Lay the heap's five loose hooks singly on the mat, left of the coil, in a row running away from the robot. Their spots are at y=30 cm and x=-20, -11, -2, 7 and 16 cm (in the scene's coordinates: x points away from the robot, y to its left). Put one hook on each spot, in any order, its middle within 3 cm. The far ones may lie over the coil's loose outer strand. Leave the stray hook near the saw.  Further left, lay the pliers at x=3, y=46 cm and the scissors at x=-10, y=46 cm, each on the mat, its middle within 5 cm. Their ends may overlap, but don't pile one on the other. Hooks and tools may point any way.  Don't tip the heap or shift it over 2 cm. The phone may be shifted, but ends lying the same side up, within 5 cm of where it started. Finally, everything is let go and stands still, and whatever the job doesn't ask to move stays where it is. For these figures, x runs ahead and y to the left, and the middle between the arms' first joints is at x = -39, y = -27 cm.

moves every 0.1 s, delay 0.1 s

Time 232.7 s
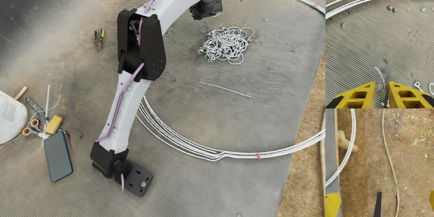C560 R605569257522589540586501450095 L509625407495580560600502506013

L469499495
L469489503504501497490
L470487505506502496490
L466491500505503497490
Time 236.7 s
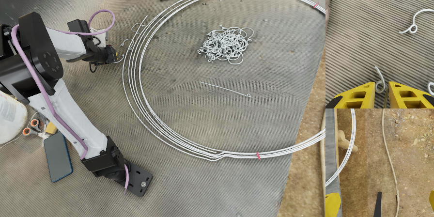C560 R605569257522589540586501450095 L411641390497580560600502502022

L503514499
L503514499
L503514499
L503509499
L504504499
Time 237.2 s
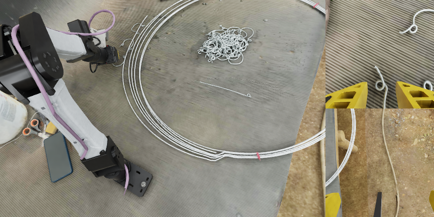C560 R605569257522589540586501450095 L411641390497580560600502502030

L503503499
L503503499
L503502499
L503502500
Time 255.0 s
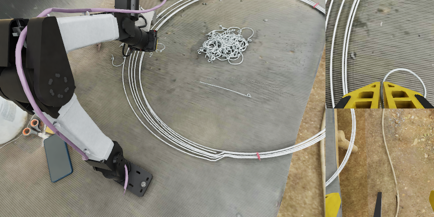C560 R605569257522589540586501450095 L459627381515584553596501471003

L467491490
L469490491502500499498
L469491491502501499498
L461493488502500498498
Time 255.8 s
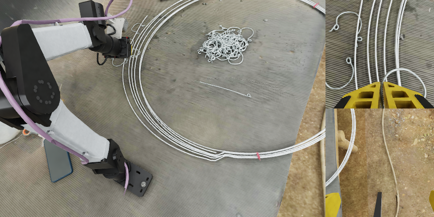C560 R605569257522589540586501450095 L436626378510583555598501480003

L470494487
L472495486501501498498
L472495485501502498498
L465495484501500498498
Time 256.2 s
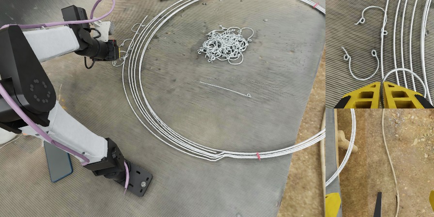C560 R605569257522589540586501450095 L424625377508583556599501484003

L472495486
L476501486500501498498
L476506487500502498498
L468512487500500498498
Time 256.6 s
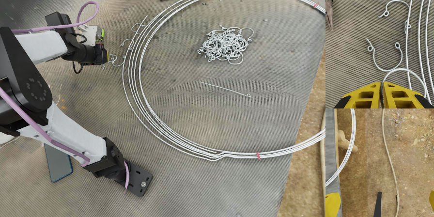C560 R605569257522589540586501450095 L412625375505582557599502488003

L470525488
L480533490500503498498
L492530492500505497498
L498525495501505498498
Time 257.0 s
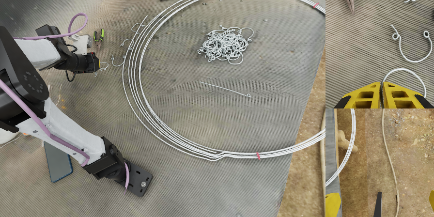C560 R605569257522589540586501450095 L401634372504583555600501492003

L500518498503504498498
L502514498503504498498
L503514496502503498498
L503513496502503498498
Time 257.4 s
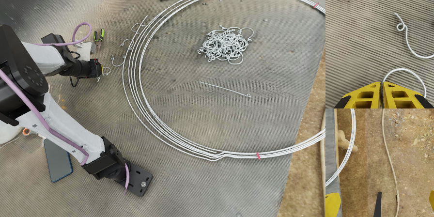C560 R605569257522589540586501450095 L401638372504583556600501490003

L503513496501503498498
L503513495501503498498
L503509495501502498498
L504507493500502497498
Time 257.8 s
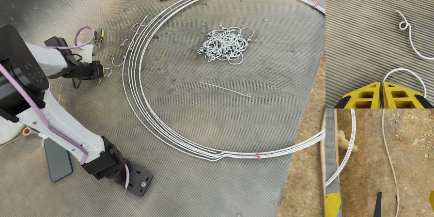C560 R605569257522589540586501450095 L401641373504582557599502490003

L504507492499502497518
L504507491498502497518
L504507491498502497514
L504506491499502497500
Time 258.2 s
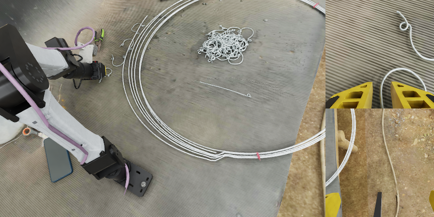C560 R605569257522589540586501450095 L401641373504581558599502490019

L504505492499502497500
L504505492499502497500
L504500492499502497500
L504495492499502497500
L504495492499502497500
L503495492499502497500
L503494493500502498500
L503494493500502498500
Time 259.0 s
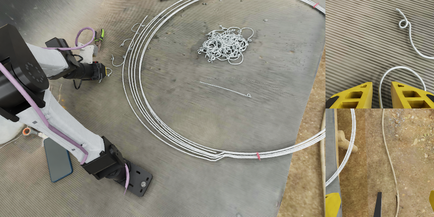C560 R605569257522589540586501450095 L401642373505582557599502490020

L503494493500502498500
L503494493500502498500
L503494493500502498500
L503495494
L502496496
L502499498
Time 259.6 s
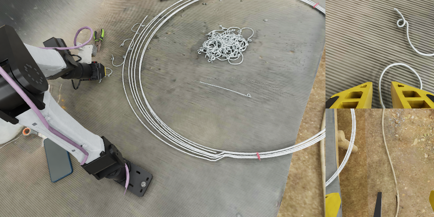C560 R605569257522589540586501450095 L401640372506582557599501489020

L502502498
L502502498
L501501498
L502501498
L501501498
L501501498
L501501499
L501501499
L501501499
L501501499
L501501499
L501501499
L501486499
L501470499
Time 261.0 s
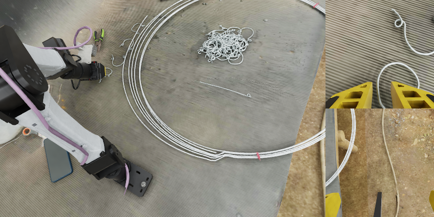C560 R605569257522589540586501450095 L402640371507582557599500488020

L510452500
L517438505501501500500
L531453507501503500500
L543476505499504499500
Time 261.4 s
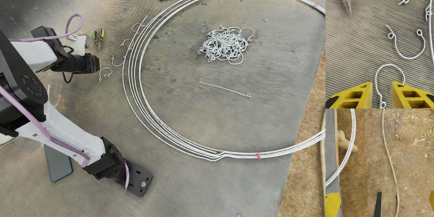C560 R605569257522589540586501450095 L405623373507580560599501486020

L548498501496503498500
L532505499496500499500
L529505499497499499500
L531502502499499500500
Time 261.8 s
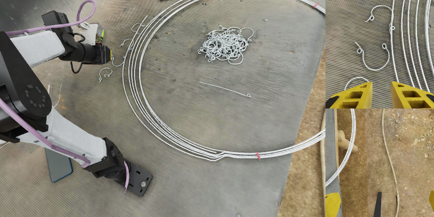C560 R605569257522589540586501450095 L419622373514581557598499479020

L538500505500499501500
L531499505
L529498507502499501500
L530497508502498501500
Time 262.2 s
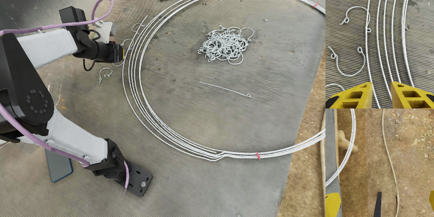C560 R605569257522589540586501450095 L430623373516582555597498475020

L537497509503499501500
L530497508503499501500
L529497509503499501500
L530498509503498501500
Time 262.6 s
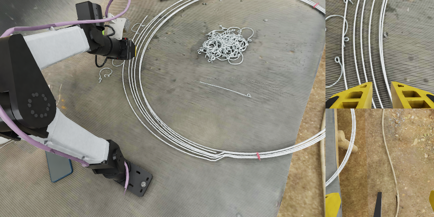C560 R605569257522589540586501450095 L442623374519581555596497471020

L538499510503499501500
L531499510
L529500512502499501500
L531500514502498501500
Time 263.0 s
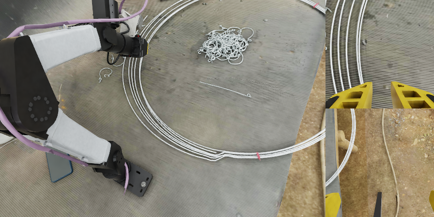C560 R605569257522589540586501450095 L453622374521581555595497468020

L539499516503499501500
L533497515504499501500
L532496516504499501500
L533496517504499501500
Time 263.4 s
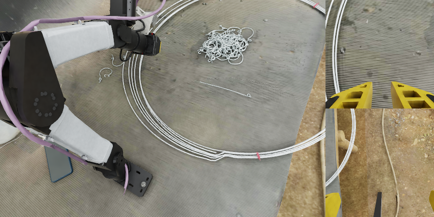C560 R605569257522589540586501450095 L465623375523581554593498464020

L540497518504499501500
L533498514503499500500
L533498514503499500500
L535498515503499500500
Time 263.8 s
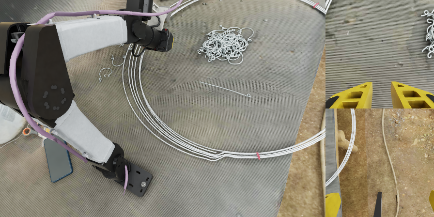C560 R605569257522589540586501450095 L476623376526580554592498460020

L542498516504499500500
L535500512503499501500
L535500511503499501500
L536500513503499501500
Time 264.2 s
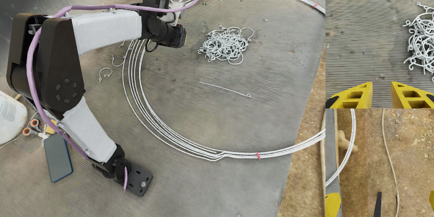C560 R605569257522589540586501450095 L488623378528579554590498457020

L542499515503499501500
L533502511
L534503508502499501500
L534504508501499501500
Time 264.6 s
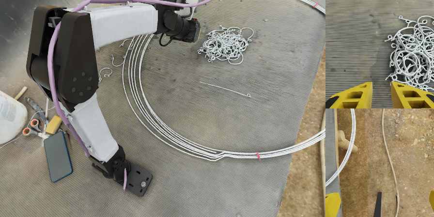C560 R605569257522589540586501450095 L499622381530578555589498454020

L541504511502500501500
L533504509
L534505507501500502500
L536505507501499502500
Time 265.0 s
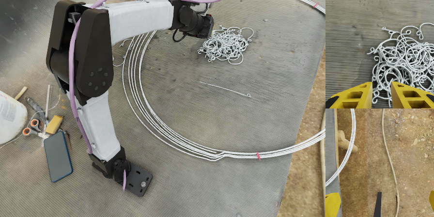C560 R605569257522589540586501450095 L511622382533577554587498450020

L543505510502500502500
L533506507
L534508504501500502500
L535508505500499502500
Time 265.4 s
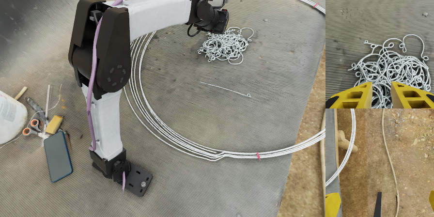C560 R605569257522589540586501450095 L521621384535576554585498448020

L542507509501500502500
L532508507
L533512503500500503500
L534516502500500503500
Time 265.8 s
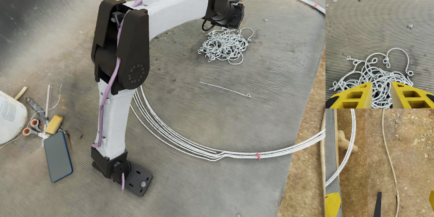C560 R605569257522589540586501450095 L533621386537576554583498445020

L536516505501500502500
L533521503
L528524501500500503500
L518520502500498503500
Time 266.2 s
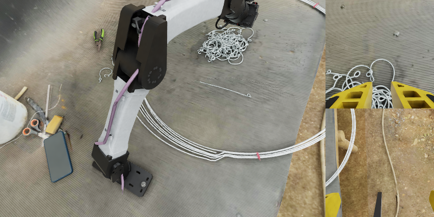C560 R605569257522589540586501450095 L544623387539575553581498442020

L514521502500498503500
L511521503501497503500
L513520503501497502500
L510519501501497502500
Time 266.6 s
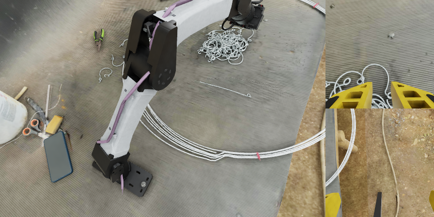C560 R605569257522589540586501450095 L548627388539576552581499441020

L509518500501497502500
L507517501501497502500
L508518502502497501500
L508519502502497501500
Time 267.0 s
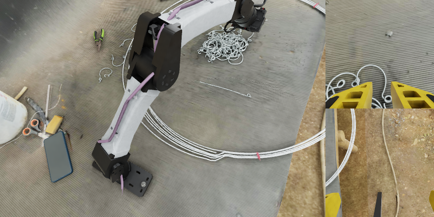C560 R605569257522589540586501450095 L549629388539576552581499441020

L509519502502497501500
L509518502502497501500
L508516502502497501500
L507511503502497500500
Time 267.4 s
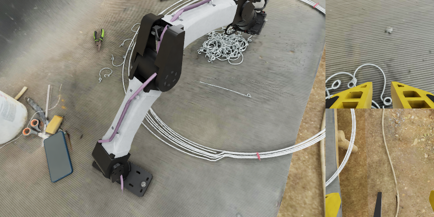C560 R605569257522589540586501450095 L549632387538577551581499441020

L507507504503497500500
L507506504503497500500
L507506504503497500500
L507507503503497500500
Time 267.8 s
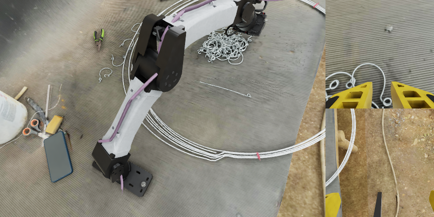C560 R605569257522589540586501450095 L550633387538577551581499441020

L506508503502497500500
L506509503502497500500
L506509503502497500500
L506509503502497500500
L506509503503497500500
L506509503503497500500
L505508502502498500500
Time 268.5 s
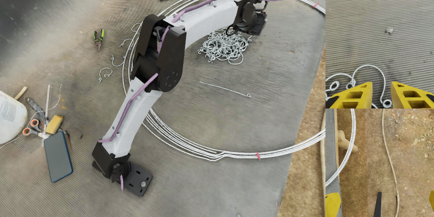C560 R605569257522589540586501450095 L550633388538577552581499442020

L505506501
L504506501
L504506501
L504506502
L504506501
L504506501
L504506501
L504506501
L504506502
L503505501
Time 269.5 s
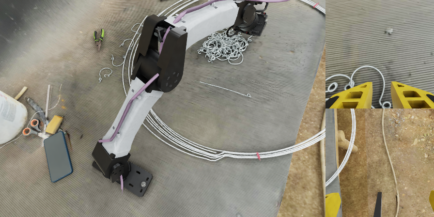C560 R605569257522589540586501450095 L550634388538576553582499442020

L502503501
L502499502
L501499502
L501499502
L501499501
L501499501
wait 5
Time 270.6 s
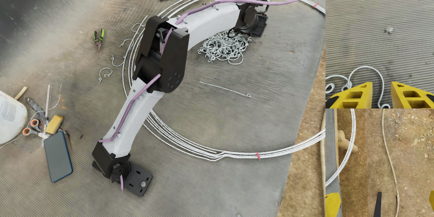C560 R605569257522589540586501450095 L551635388537576553582500443020

hold
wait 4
L501507500
L501513499
L501519497500499501500
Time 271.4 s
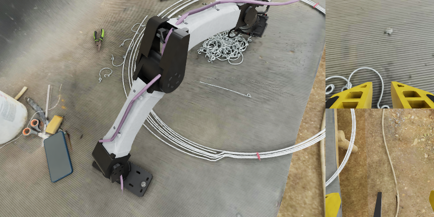C560 R605569257522589540586501450095 L551635388537575554582500443020

L499524495
L498527495
L497526496
L496522498
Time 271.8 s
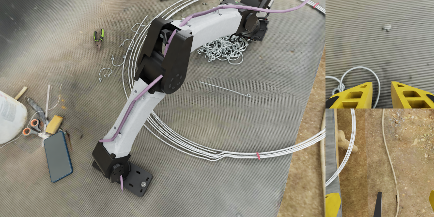C560 R605569257522589540586501450095 L552639388537575555583500444020

L496518499
L496514499
L496513498
L495513498
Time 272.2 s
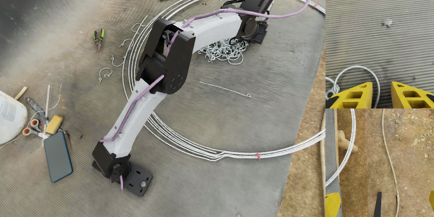C560 R605569257522589540586501450095 L552641388537575555583500444020

L495513497
L495513497498500502481
L495513497498500502481
L495513496497500502492
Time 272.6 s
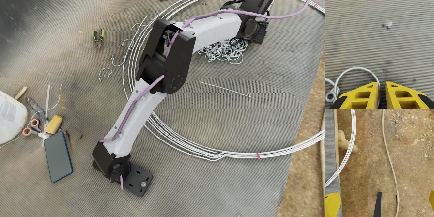C560 R605569257522589540586501450095 L553641388538574556583500444005

L494513496497500502500
L494513496497500502500
L494513496497500502500
L495501497497500503499
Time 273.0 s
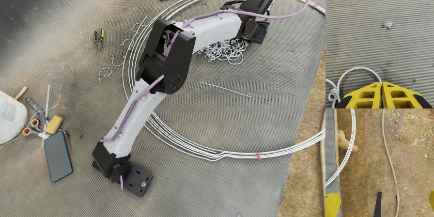C560 R605569257522589540586501450095 L553641388538574556583500444002

L495488498497500503499
L500475498497500503499
L506465499
L500459493
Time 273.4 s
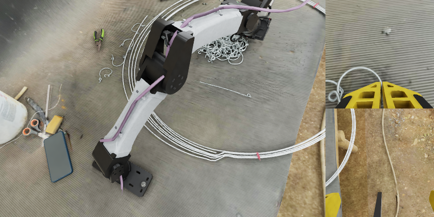C560 R605569257522589540586501450095 L554636389538574556583500444002

L490461483496500504499
L484482481495500506499
L485484486496500505499
L490480493
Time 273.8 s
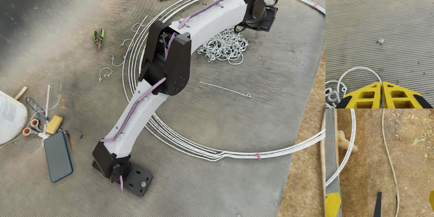C560 R605569257522589540586501450095 L554629387537575554583500444002

L493479496
L494478497
L495477498
L496477498
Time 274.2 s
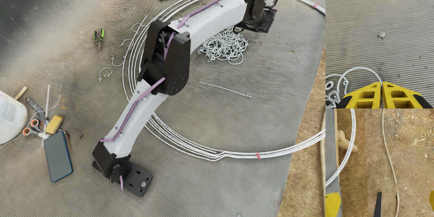C560 R605569257522589540586501450095 L553630386535577553583501444002

L496476498
L496476498
L496476499
L496476499
L496476498
L496476498
L496476498
L496476499
L496476499
L496476498
L496476498
L496476499
L496476498
L496476498
L496476499
L496476499
L500500500500500500499
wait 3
L485498497500498500499
L471497493500496500499
L463495491500495500499
L462475495504494496499
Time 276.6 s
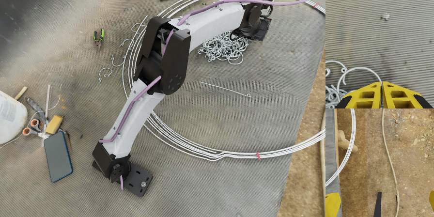C560 R605569257522589540586501450095 L548637382530581550583503445002

L463461504507493492499
L457461505507492493499
L466468507506493494499
L464476503505493496499
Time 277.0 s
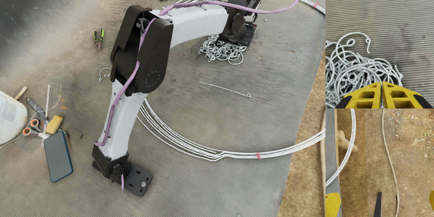C560 R605569257522589540586501450095 L536634379529580552586502449002

L461481498504494496499
L453483493503493497499
L462479499503494497499
L464476501504494496499
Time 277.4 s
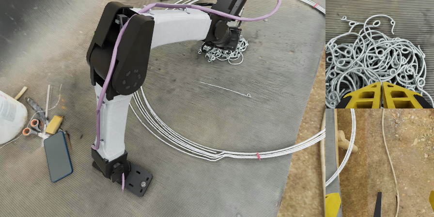C560 R605569257522589540586501450095 L523633376526580555589502455002

L462478499504494496499
L453484493503493498499
L461485496503494498499
L462484497503494498499
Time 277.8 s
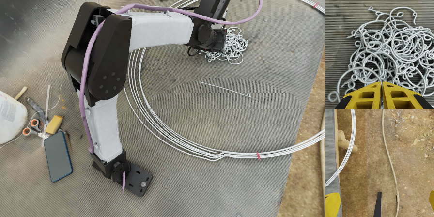C560 R605569257522589540586501450095 L513631374524579557591502459002

L460484496503494497499
L452486492503493498499
L461486494503494498499
L462486495503495498499
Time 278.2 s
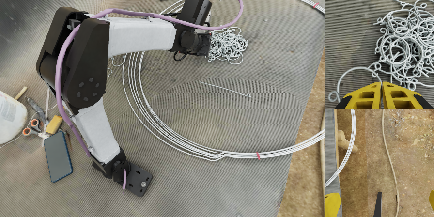C560 R605569257522589540586501450095 L502629372521578559594502465002

L461487494503495498499
L452490490502494499499
L461490492502495499499
L464489492502496499499
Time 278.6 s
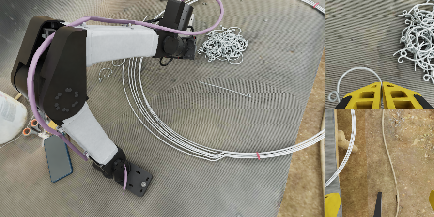C560 R605569257522589540586501450095 L490628370517578561596502472002

L463490491502497499499
L454493488501496499499
L462493490
L465493489501498499499
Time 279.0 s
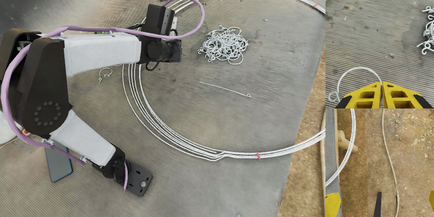C560 R605569257522589540586501450095 L477626368513577563598502478002

L465494488501499499499
L457495485501498499499
L465495488
L466495488501498499499
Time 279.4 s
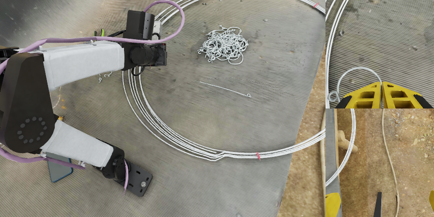C560 R605569257522589540586501450095 L463625366509576564599501485002

L466496487500499499499
L458497484500497500499
L466498486
L468499484499500500499
